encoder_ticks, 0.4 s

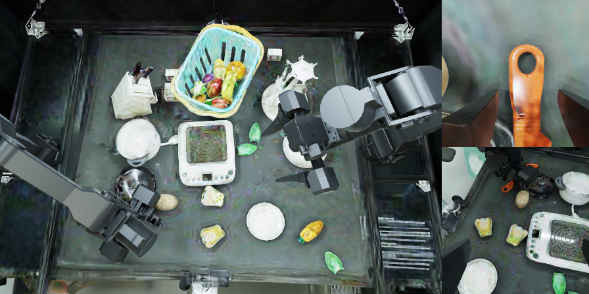R joints 0 73 84 -53 0 -1, -86 -123 306, -18 72 -67, 97 25 1, 86. L joints -26 102 64 -45 -2 -7, -192 193 24, -5 -11 -99, -88 48 -1, 45. Camera -241 -23 878, 29 0 -96, -2 -100 -1
2052,2879,3005,1441,2050,2042,86,1750,3205,2771,1535,2030,1963,45

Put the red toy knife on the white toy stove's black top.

2052,2879,3005,1441,2050,2042,86,1750,3214,2758,1555,2029,1962,45
